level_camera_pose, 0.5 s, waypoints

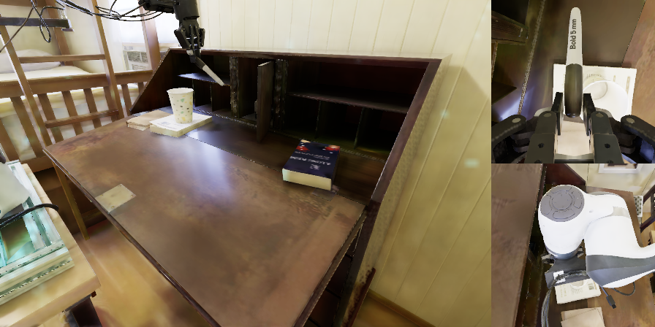R -168 60 873, 12 99 -2, -42 3 -91, 19. Camera 284, 0 47 88, 100 0 0
R458515468512599498458503409019

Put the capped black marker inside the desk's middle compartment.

R482533471537593508517502402000
